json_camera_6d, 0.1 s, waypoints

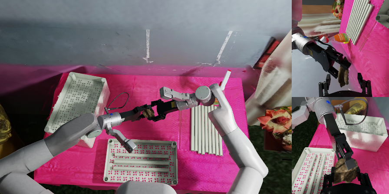R 23 69 997, -86 28 42, -6 -89 46, 53. L -3 67 992, 82 -17 54, -37 58 73, 70. Camera 1177, 0 -46 -89
{"right": {"position": [0.023, 0.069, 0.997], "rotation": [-0.505, -0.368, -0.781, -0.063, -0.886, 0.459], "gripper": 0.053}, "left": {"position": [-0.003, 0.067, 0.992], "rotation": [0.433, 0.801, -0.413, -0.367, 0.575, 0.731], "gripper": 0.070}}

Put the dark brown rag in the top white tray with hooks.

{"right": {"position": [0.016, 0.069, 0.996], "rotation": [-0.514, -0.371, -0.773, -0.059, -0.884, 0.463], "gripper": 0.013}, "left": {"position": [-0.003, 0.068, 0.992], "rotation": [0.431, 0.802, -0.413, -0.366, 0.574, 0.732], "gripper": 0.070}}
